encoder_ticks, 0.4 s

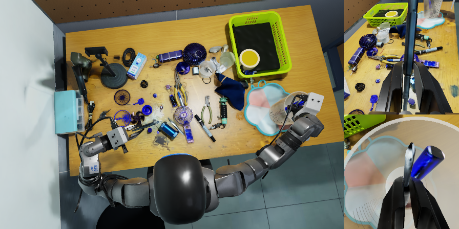R joints -26 -62 -43 31 -9 68 54, 221 -492 134, 56 -25 -79, -43 -90 -2, 7. L joints -17 61 44 -44 -53 63 -66, 198 114 254, 32 -88 -36, -95 -29 -13, 12. Camera 120 17 941, 16 -2 -99, -13 -99 0
1757,1348,1555,2405,1949,2819,2666,7,1856,2747,2549,1550,1446,2770,1293,12

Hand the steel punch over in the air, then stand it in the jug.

1757,1348,1555,2405,1949,2819,2666,0,1679,2823,2457,1604,1284,2816,1417,0
